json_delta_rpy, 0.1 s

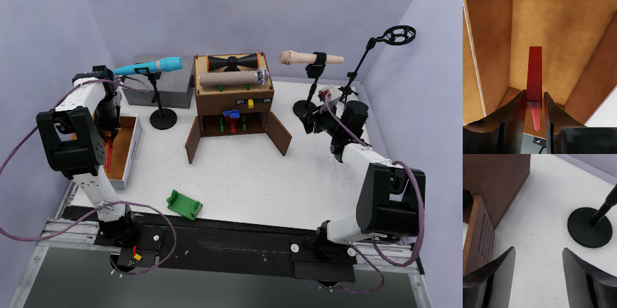R 420 -256 179, 84 48 -24, 52 -85 10, 46. L 307 435 116, 6 28 -96, 21 -94 -26, 14. Camera -188 -13 849, 53 2 -85, 7 -100 2

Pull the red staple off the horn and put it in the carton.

{"left": {"position": {"x": -0.1, "y": -0.1, "z": -1.8}, "grip": 0.00}}
